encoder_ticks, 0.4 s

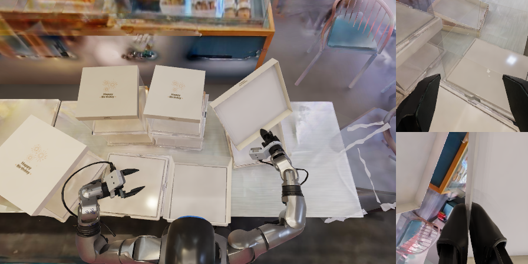R joints -61 -82 46 24 -27 -23 13, 423 -271 230, 88 24 -41, 26 48 84, 2. L joints 4 74 50 -18 -51 46 -79, 218 197 274, 39 -82 -42, -91 -43 -1, 59. Camera 59 -10 1056, 40 0 -92, 0 -100 0
1350,1117,2576,2321,1745,1781,2195,2,2091,2893,2620,1844,1464,2566,1151,59

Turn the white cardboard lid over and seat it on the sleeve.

1456,1208,2466,2195,1526,2042,1903,0,1817,2809,2307,1781,1355,2441,1457,58
